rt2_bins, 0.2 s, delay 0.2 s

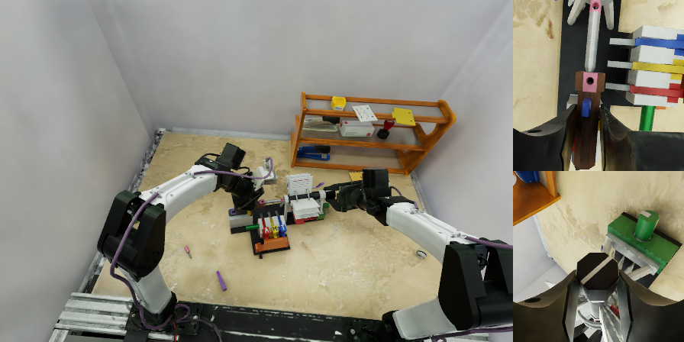R 397 -171 110, 64 26 -72, -71 -18 -69, 38. L 333 87 109, 14 -64 -75, -94 -32 10, 23. Camera -83 53 819, 62 4 -79, 8 -100 2

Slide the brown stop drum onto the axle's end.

0 128 128 128 128 128 128 187 127 126 128 128 128 128 231
